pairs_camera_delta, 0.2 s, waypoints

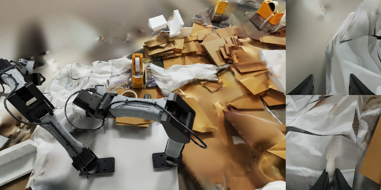R -217 54 782, -35 -2 94, 94 -5 35, 9. L -583 -90 946, 5 -10 99, 100 -1 -5, 41. Camera 838, -1 -57 -82

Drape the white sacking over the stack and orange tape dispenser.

R: position x=+11 y=-3 z=-6 rotation rx=+0.5 ry=+0.4 rz=-0.4 grip=-9 | L: position x=-5 y=+23 z=+21 rotation rx=-4.1 ry=-0.4 rz=-1.5 grip=+1
